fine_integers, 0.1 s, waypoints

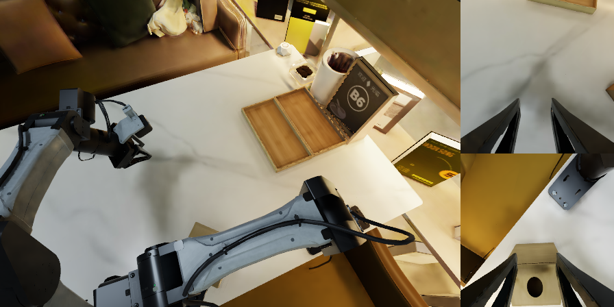R 16 118 121, -10 10 -99, 74 67 -1, 54. L 381 112 139, 9 -56 -83, -98 -22 4, 44. Camera -10 19 710, 44 -19 -88, -39 -92 0
1555,11838,12059,-12189,-27549,-738,5374,38099,11248,13913,20968,-16601,6093,4356

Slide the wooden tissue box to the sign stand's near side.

1508,11818,12134,-12128,-27670,-709,5407,37886,11755,14472,21130,-16723,6005,4438
